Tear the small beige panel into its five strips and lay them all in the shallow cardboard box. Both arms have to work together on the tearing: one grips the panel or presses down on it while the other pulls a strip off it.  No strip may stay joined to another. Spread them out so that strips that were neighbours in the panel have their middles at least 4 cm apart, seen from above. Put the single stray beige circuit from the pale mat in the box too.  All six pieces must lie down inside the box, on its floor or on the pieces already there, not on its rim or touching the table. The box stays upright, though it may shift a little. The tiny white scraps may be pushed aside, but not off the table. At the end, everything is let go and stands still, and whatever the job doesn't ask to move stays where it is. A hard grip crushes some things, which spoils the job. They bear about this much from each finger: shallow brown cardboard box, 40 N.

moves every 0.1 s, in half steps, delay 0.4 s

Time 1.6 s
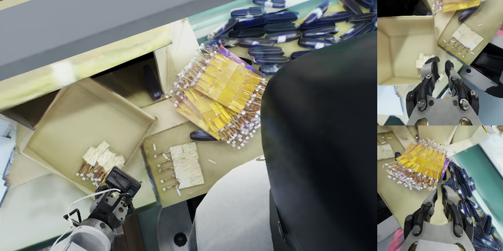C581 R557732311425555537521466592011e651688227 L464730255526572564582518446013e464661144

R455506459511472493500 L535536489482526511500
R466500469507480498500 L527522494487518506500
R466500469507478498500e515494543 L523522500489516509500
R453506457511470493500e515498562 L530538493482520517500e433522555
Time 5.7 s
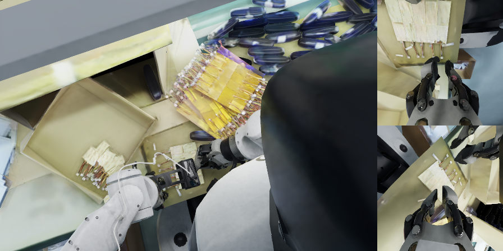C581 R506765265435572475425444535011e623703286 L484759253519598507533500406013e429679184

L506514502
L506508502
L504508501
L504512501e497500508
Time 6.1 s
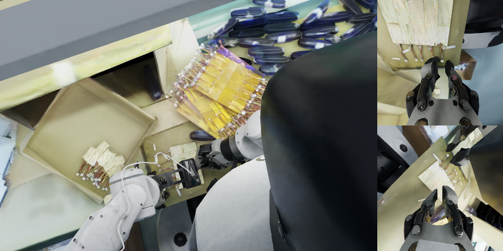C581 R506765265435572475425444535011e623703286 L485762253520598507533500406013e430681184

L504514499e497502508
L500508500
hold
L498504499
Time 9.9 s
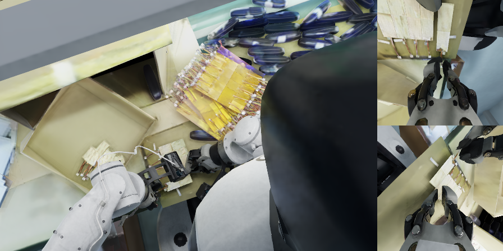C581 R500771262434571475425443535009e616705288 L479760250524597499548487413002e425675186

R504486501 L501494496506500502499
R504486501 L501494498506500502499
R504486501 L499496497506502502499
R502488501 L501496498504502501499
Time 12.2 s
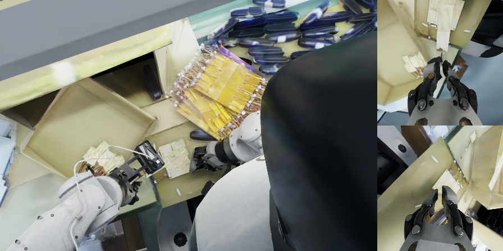C581 R503767264435572475425444534009e619702291 L465740258520596519564502423002e415642189

L460498531504490499499
L451500538505484498499
L437500548507480498499
L463500529505488498499
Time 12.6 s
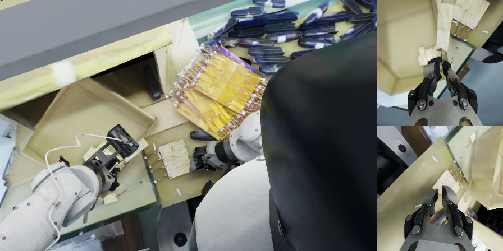C581 R503767264435572475425444534009e619702291 L453738266517595525573505432002e415635191

L462500531505488498499
L450500540505484498499
L437500548507480498499
L464500532505488498499
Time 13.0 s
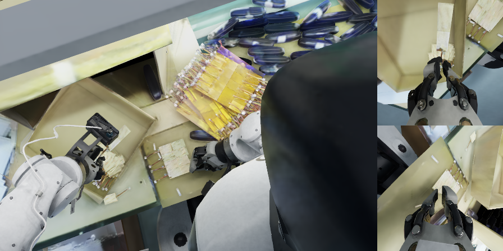C581 R503767264435572475425444534009e619702291 L444738272515594529579506439002e415637190

L465510528504488499499e508558488
L454520537505484498499
L447526539506480496499
L454538535506484496499
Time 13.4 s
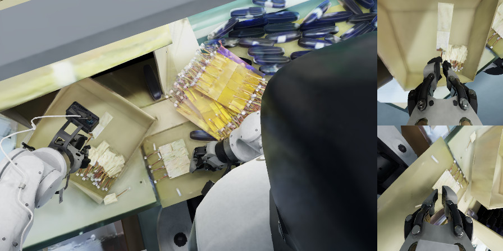C581 R503767264435572475425444534009e619702291 L434738279514593534585506448002e415644189

L466552526505488498499
L476552519503490497499
L487544513501494496499
L493540508
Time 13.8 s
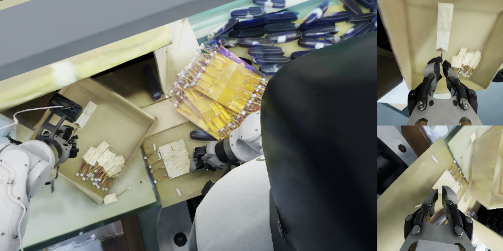C581 R503767264435572475425444534009e619702291 L424743286511592539591507458002e418659188

L498528506
L501510503501498498514
L501498503503498499511
L502472501500500500507
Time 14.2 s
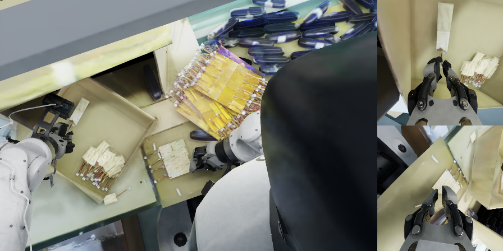C581 R503767264435572475425444534009e619702291 L420753289509591540593507463002e421669189

L503446499
L499460502
L500490500
L503502497
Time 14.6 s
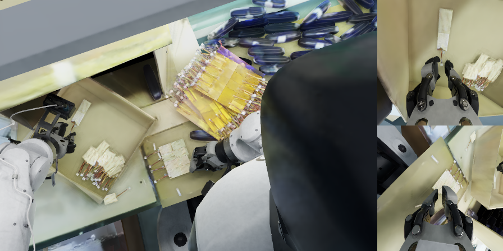C581 R503767264435572475425444534009e619702291 L420753288510591540593506464012e421669189

L503502499
hold
hold
hold
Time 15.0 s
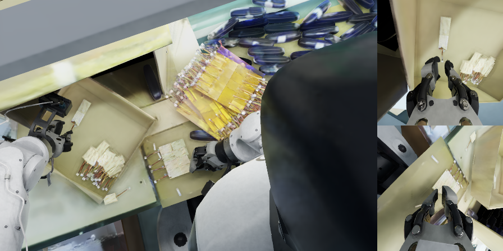C581 R503767264435572475425444534009e619702291 L420747289509591540593507463012e419665189

L513480492498506499500
L527462484497512501500
L540458476497518503500
L553466467495520502500
L555472468495520502500
L560484467494520504500
L562494466492520504500
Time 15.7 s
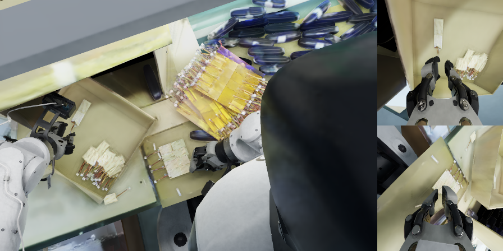C581 R503767264435572475425444534009e619702291 L425742286512592538590506456012e418659188

L567498464493520502500
L542500476496512501500
L543502474496512501500
L555502468495516502500
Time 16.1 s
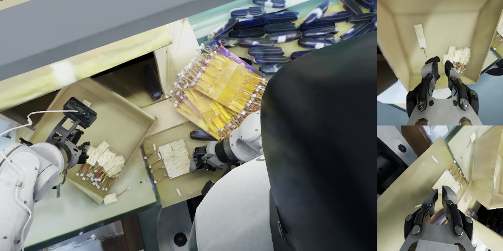C581 R503767264435572475425444534009e619702291 L437738280514594532583506444012e416649188

L570502462495520502500
L544500475496512501500
L546500476496512499500
L556500471496516501500
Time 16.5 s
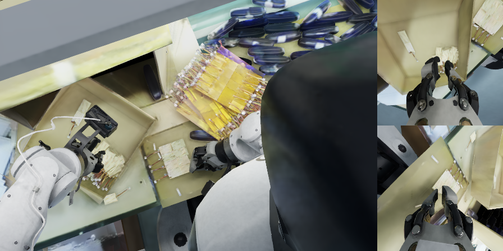C581 R503767264435572475425444534009e619702291 L447738274516595527576506435012e416648188

L571500465494520500500
L547498480498512499500
L546508484498512499500
L551522473495518502500e521570488
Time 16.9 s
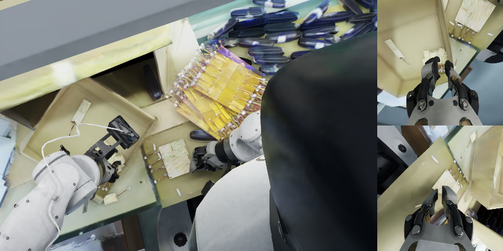C581 R503767264435572475425444534009e619702291 L456738269517596523570505429012e416649187

L568524468494522498500
L552538478496516499500
L532548488498510499500
L520546490496506499500
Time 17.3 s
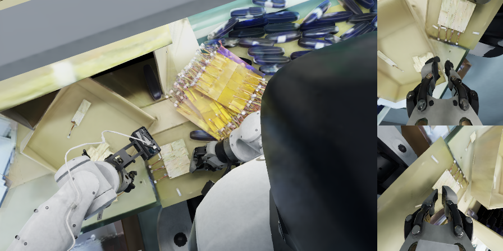C581 R503767264435572475425444534009e619702291 L467741263517597517560503420012e419659186

L515538493498506499500
L512528496498506499500
L508522494
L504520499499502502500
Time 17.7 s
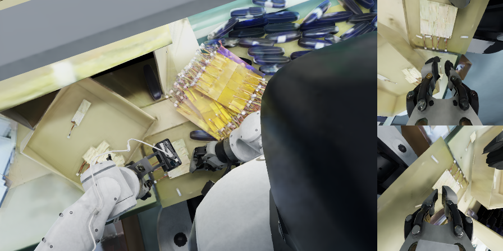C581 R503767264435572475425444534009e619702291 L475749259519597513552501415012e423670185

L504518499
L504514499
L503512499500502500500
L504514499
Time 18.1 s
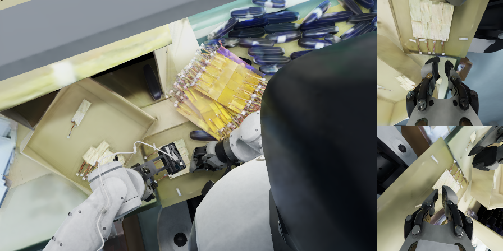C581 R503767264435572475425444534009e619702291 L477754258518598511549501413012e425674185

L504514499498502499500
L504510499
L502504501
hold
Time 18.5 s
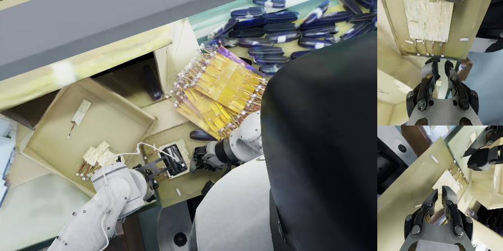C581 R503767264435572475425444534009e619702291 L477757258518598511549501413012e426676185

hold
hold
L501514503500502500500
L502528505
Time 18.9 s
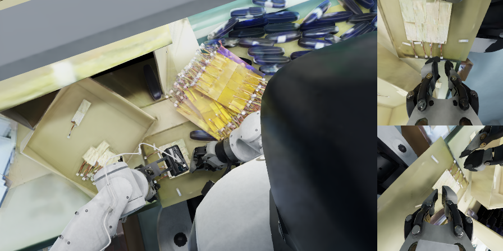C581 R503767264435572475425444534009e619702291 L478758258519598510548500412012e427678185

L507530504
L508526503
L506520502
L504516501
L504510501500502500489
L502506501500502500489
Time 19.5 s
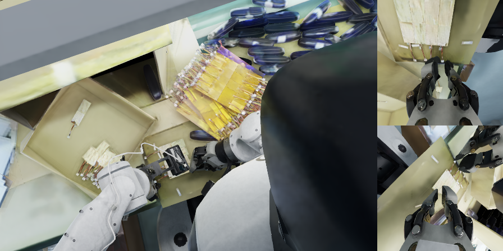C581 R503767264435572475425444534009e619702291 L478763258518598510547500412012e429681185

L500504500
Re497494509
R500508500e495496509 L511502491500498500500
R499514502 L523500482
